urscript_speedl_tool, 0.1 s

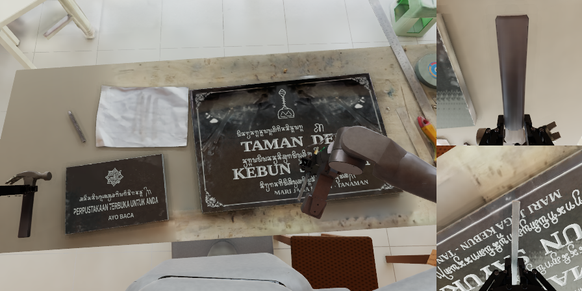R 256 796 136, 0 100 0, -91 0 41, 9. L -574 785 84, 0 99 14, -100 1 -6, 28. Camera 855, -2 96 26, 100 2 0

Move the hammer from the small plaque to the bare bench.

speedl(in_tool([0.010, -0.091, 0.001, 0.03, -0.02, 0.53]), a=5) # right
rq_move(255) # right
speedl(in_tool([0.001, 0.105, 0.035, 0.02, -0.03, -0.21]), a=5) # left
rq_move(255) # left
